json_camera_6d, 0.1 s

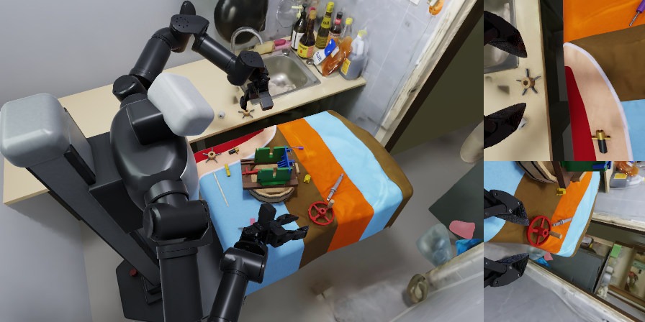R 221 227 1098, 81 -14 57, 56 45 -69, 51. L 57 -252 1414, -6 39 92, -95 25 -17, 81. Camera 1146, 0 -57 -82
{"right": {"position": [0.221, 0.227, 1.098], "rotation": [0.162, -0.881, -0.444, 0.561, 0.453, -0.693], "gripper": 0.051}, "left": {"position": [0.057, -0.252, 1.414], "rotation": [0.292, 0.888, -0.355, -0.954, 0.246, -0.170], "gripper": 0.081}}

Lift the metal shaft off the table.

{"right": {"position": [0.242, 0.204, 1.112], "rotation": [0.182, -0.920, -0.346, 0.576, 0.385, -0.721], "gripper": 0.050}, "left": {"position": [0.046, -0.264, 1.439], "rotation": [0.308, 0.889, -0.338, -0.949, 0.260, -0.180], "gripper": 0.081}}
